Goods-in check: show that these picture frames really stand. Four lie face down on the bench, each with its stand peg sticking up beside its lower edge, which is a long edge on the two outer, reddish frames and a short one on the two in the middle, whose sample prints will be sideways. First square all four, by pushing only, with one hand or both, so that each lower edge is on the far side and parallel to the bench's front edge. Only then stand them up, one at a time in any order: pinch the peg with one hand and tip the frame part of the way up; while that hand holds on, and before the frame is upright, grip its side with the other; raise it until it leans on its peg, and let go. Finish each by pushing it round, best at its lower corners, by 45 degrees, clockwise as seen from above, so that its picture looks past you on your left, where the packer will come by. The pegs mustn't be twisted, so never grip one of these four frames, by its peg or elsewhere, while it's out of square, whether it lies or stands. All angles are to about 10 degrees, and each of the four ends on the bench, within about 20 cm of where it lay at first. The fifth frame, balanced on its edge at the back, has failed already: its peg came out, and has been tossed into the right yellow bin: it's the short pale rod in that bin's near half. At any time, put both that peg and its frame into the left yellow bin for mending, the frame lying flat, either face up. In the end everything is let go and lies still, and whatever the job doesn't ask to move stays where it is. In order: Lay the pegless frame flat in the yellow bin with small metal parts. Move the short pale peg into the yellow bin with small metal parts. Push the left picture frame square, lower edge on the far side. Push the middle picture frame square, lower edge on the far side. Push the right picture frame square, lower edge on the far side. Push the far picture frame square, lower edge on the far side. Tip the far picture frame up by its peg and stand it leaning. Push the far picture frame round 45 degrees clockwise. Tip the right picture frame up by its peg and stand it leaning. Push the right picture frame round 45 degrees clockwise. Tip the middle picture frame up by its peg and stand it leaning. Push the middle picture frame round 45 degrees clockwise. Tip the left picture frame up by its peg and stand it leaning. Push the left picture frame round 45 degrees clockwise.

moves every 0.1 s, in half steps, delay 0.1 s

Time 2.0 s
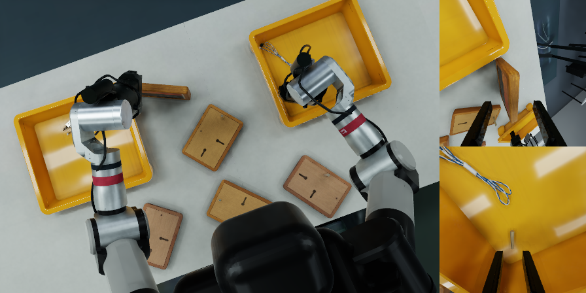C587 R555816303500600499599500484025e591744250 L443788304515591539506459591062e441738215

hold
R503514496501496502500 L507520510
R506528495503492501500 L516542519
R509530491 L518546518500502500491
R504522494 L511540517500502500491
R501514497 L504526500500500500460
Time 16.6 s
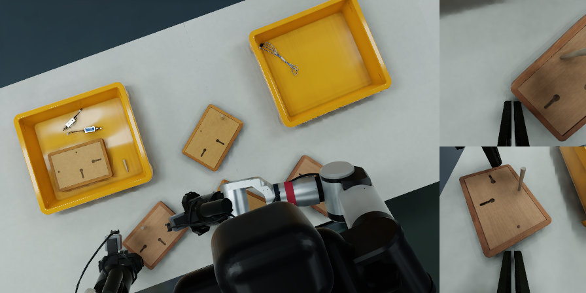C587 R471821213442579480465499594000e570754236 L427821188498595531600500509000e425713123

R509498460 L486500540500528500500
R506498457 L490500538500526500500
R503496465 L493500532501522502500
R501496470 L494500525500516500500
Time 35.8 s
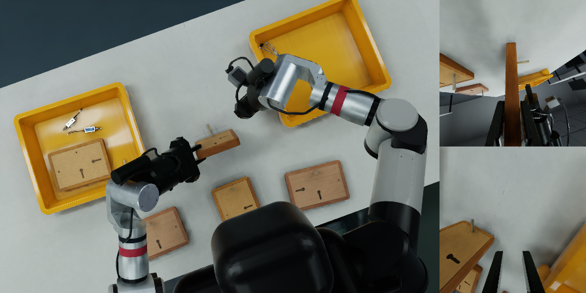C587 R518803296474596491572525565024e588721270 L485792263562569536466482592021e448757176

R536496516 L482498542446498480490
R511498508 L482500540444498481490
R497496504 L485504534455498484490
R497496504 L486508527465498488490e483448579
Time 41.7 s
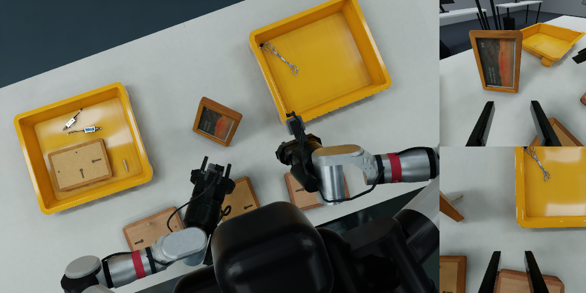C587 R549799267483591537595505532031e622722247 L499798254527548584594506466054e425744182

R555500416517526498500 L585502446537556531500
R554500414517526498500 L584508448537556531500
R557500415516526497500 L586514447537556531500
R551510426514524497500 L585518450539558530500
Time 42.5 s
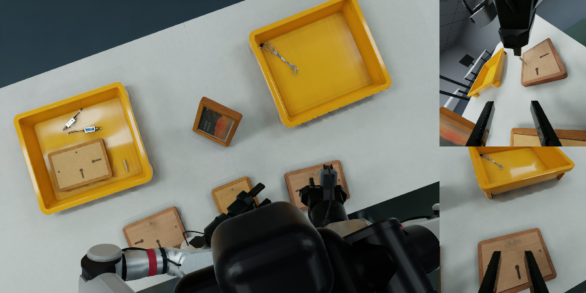C587 R568803243501580560600499500031e627732217 L533802232573529561531566432054e432748188

R501506502 L508500498503504501500
hold
hold
hold
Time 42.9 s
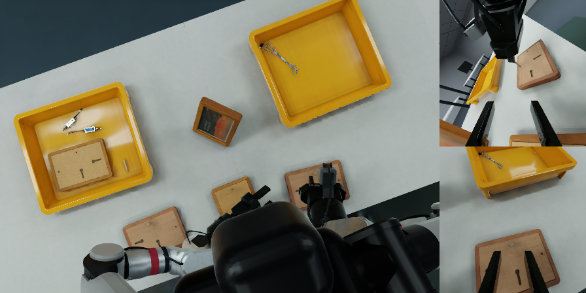C587 R568804244502580560600498500031e627733217 L535803231576529559526569432054e433748189

hold
R495522509498496501500
R489544519498492501500
R494542525500494500493
R498536523500498500493
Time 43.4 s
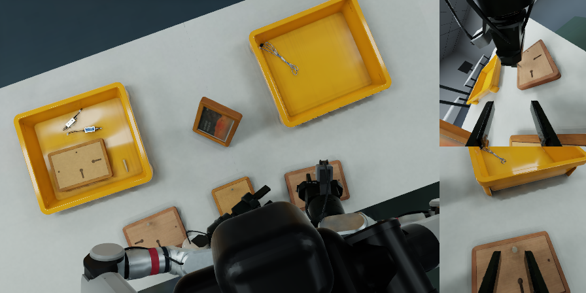C587 R567810246499580560600499503030e626734219 L535803231576529559526569432054e433748189

R501520515500500500472
R501506506500500500475
R499502503500500500489
R501502502500500500494
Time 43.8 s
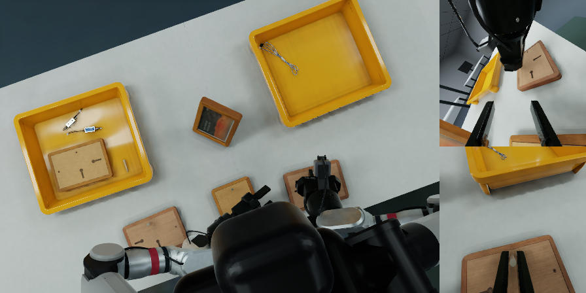C587 R567814249499580559600499503007e625734221 L535803231576529559526569432054e433748189

R498494505486498494494
R495486509471498490494
R487486520461498488494
R480492527455496486494
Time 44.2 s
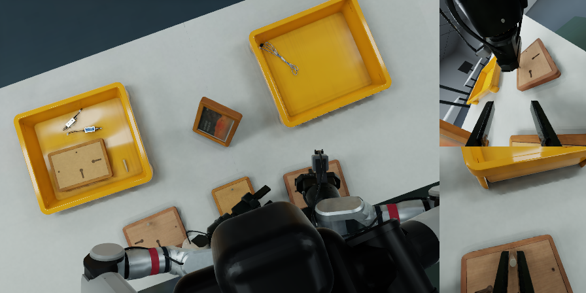C587 R566813249503589545600494505007e624734227 L535803231576529559526569432054e433748189

R469496533453496485494
R466500534452496483494
R456500537453496485494
R449502538452498483494e410524566
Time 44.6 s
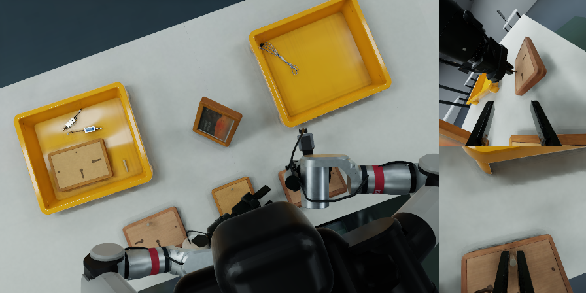C587 R560813255515599505598484514007e612736244 L535803231576529559526569432054e433748189

R456504533462498485494
R461504525472498489494
R481502511486500494494
R491500504e491494513
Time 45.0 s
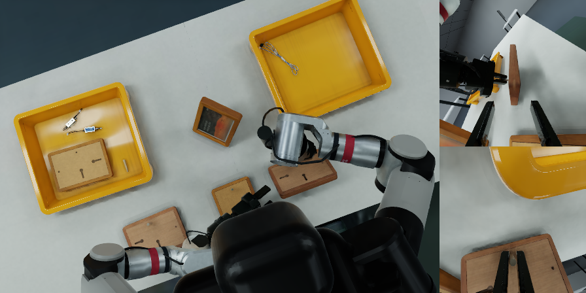C587 R553814259523596485596480519007e599739252 L535803231576529559526569432054e433748189

Re502492508
hold
hold
hold
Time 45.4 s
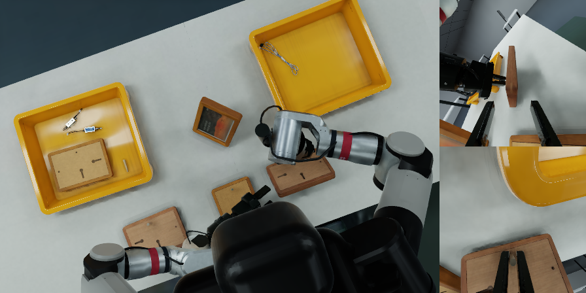C587 R552814260523596484596480519007e598738254 L535803231576529559526569432054e434749189

L510508511
L518514523500502500500
L531514532500502500493
Re502482517 L537514535501500502493
Re502480521 L527508523500500500460
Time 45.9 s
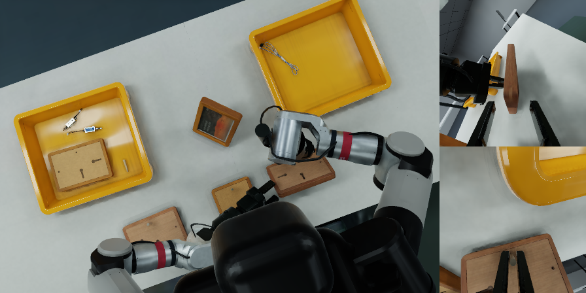C587 R552814259523596484596480519007e598738254 L540806236576529558525569432050e437750191

L510504511500500500460
L502502504500500500466e502504490
L502500504500500500479e501504488
L501500502500500500479
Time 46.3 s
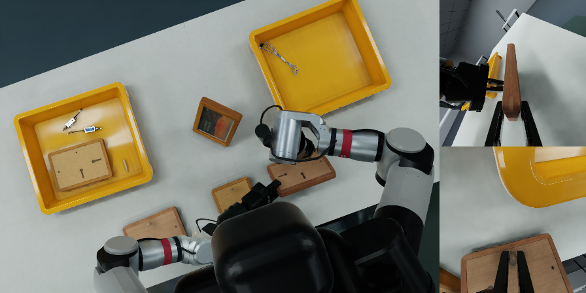C587 R553814260524596484596479519007e598736256 L542807238576530558525569432022e441751192

L499500503500500500479
L498498501
L498498501
R499500498498500501519 L501500502
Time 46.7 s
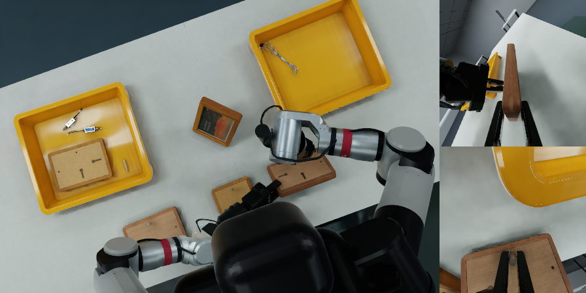C587 R553814260524596484596479519007e598736256 L542807238576530558525569432022e441752192

R499500498500500500519 L501500502
R494478512502500499513
R491454522e496466533
R532446529508496507476e551440522
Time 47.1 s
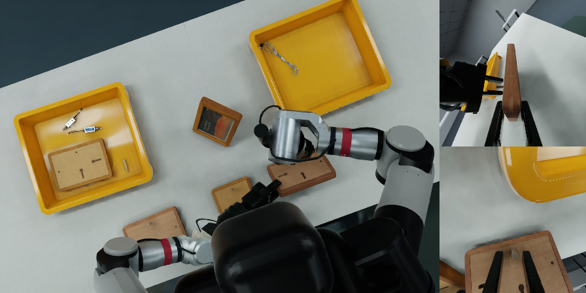C587 R551811260524596483596480519024e600733257 L542807238576530558525569432022e441752192

R579448526516490515476
R613460514518490514489 L493486503486500494490
R620468513519488515500 L486472509471500490490
R627472510519488515500 L476472520460498486490
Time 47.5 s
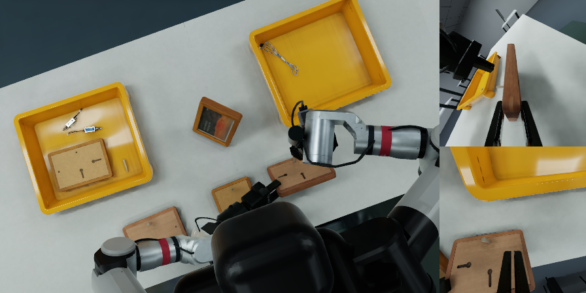C587 R566802264513599495596488524000e617716256 L542805238577532555527562426022e439750192

R629472509519488515500 L474476524453498481490
R617476494525482519500 L472486525451500481490
R606480484532476525500 L472490525451500481490
R525502450529468524500 L471494527451500481490
